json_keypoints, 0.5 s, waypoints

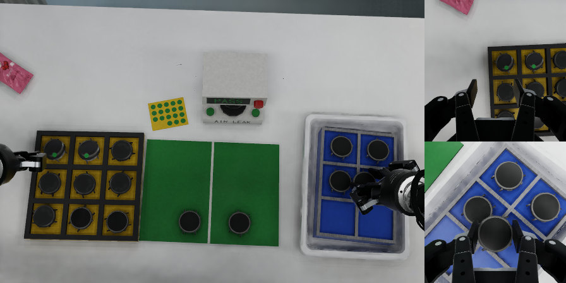R 393 -284 91, 32 26 -91, 63 -78 0, 46. L 390 383 125, 37 0 -93, 0 -100 0, 57. Camera 155 0 1101, 28 2 -96, 7 -100 0
{"right": {"points": [354.6, -315.7, 200.4, 372.7, -258.6, 91.4, 414.2, -309.6, 91.4]}, "left": {"points": [345.5, 383.4, 236.8, 390.3, 344.7, 125.5, 390.4, 421.8, 125.5]}}

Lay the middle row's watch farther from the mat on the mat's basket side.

{"right": {"points": [335.3, -119.5, 196.9, 362.5, -69.6, 88.5, 390.8, -108.4, 88.4]}, "left": {"points": [345.5, 383.3, 236.8, 390.3, 344.5, 125.5, 390.5, 421.7, 125.4]}}
